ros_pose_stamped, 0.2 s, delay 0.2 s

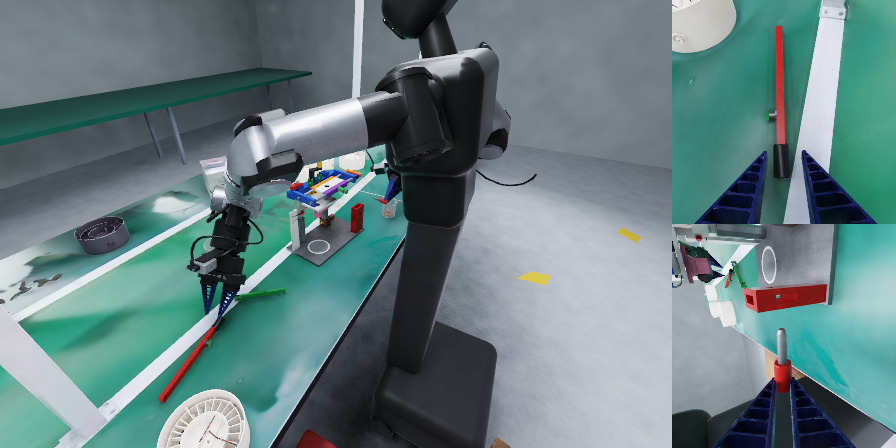R 142 -125 119, 12 86 -50, -8 -49 -87, 14. L 341 496 49, -16 68 -71, 97 22 -1, 33. Camera -163 769 644, 41 -72 -56, -87 -50 0
right_pose: {position: {x: 0.1421, y: -0.1253, z: 0.1193}, orientation: {x: -0.864, y: 0.066, z: -0.033, w: 0.499}}
right_gripper: {position: 0.0145}
left_pose: {position: {x: 0.3411, y: 0.4959, z: 0.0488}, orientation: {x: -0.578, y: -0.723, z: -0.234, w: 0.298}}
left_gripper: {position: 0.0335}

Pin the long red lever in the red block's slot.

right_pose: {position: {x: 0.1420, y: -0.1232, z: 0.1187}, orientation: {x: -0.863, y: 0.061, z: -0.033, w: 0.500}}
right_gripper: {position: 0.0000}
left_pose: {position: {x: 0.3400, y: 0.5002, z: 0.0430}, orientation: {x: -0.578, y: -0.723, z: -0.234, w: 0.297}}
